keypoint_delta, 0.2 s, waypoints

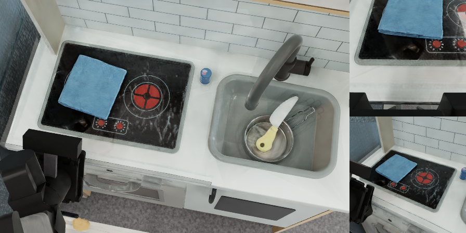R -205 882 187, 11 70 70, 98 3 -18, 35. Camera 905, 0 95 33, 100 0 0

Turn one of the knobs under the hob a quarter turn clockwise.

R512505496509502498500499499
